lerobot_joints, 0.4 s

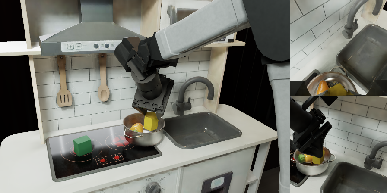R joints 17 108 78 -30 39 53, 442 49 78, 56 -49 -67, -71 -70 -7, 36. Camera -113 341 394, 83 -40 -38, -42 -91 5
{"j1.pos": 16.7, "j2.pos": 108.4, "j3.pos": 78.4, "j4.pos": -29.7, "j5.pos": 39.2, "j6.pos": 53.0, "grip.pos": 48}

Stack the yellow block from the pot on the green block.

{"j1.pos": 18.7, "j2.pos": 101.3, "j3.pos": 78.4, "j4.pos": -30.9, "j5.pos": 38.2, "j6.pos": 47.2, "grip.pos": 0}
